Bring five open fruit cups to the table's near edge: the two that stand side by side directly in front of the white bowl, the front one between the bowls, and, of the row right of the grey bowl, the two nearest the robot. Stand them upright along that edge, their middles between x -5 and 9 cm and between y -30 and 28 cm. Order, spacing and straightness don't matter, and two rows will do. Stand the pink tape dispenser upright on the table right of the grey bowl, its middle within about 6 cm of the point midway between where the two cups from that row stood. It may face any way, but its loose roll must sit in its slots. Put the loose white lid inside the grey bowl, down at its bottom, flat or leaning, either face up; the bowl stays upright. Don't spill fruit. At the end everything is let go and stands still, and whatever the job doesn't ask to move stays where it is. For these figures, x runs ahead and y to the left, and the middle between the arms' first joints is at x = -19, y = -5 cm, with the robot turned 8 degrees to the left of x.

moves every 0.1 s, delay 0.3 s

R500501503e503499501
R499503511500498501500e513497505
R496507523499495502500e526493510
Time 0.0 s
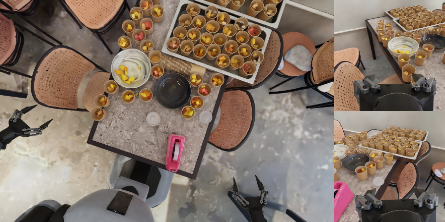C587 R577697193494557582600498508090e530669060 L368699262553560560575501433090e327666125

R494511533499494502500e538488517
R491516541498493503500e546485523
R487523547496492504500e553482532
R484530551494491503500e557479541
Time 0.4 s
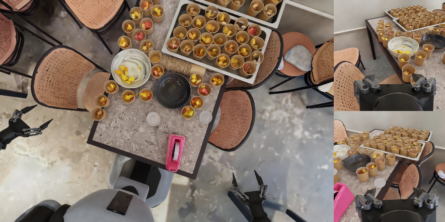C587 R577698199490557582599499512090e537667063 L368699262553560560575501433090e327666125

R480537551493491502500e556476549
R477542550491491502500e553474557
R475548546489492501500e549474564
R475552541488493498500e542474569
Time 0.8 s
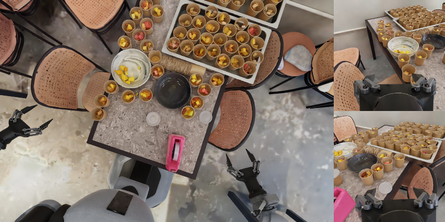C587 R571708219479561577597504523090e558660077 L368699262553560560575501433090e327666125

R476554534488494496500e533475571
R479554528488494495500e525476572
R482552522489495494500e518479570
R490546517490496492500e510480564
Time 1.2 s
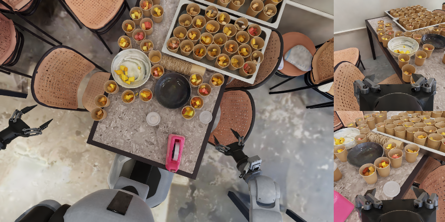C587 R561726238472571564594508532090e577649103 L368699262553560560575501433090e327666125

R493540512491496492500e505484557
R496532509493497493500e501488547
R498524505495498494500e499492534
R499514502497499496500e499495520
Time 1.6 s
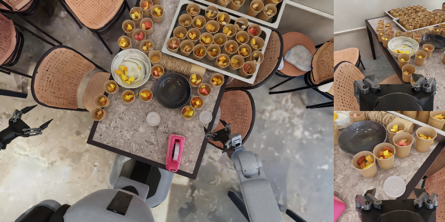C587 R555746248475582551592504538090e584641129 L368699262553560560575501433090e327666125

R500506500e499498508
R501502500
hold
hold
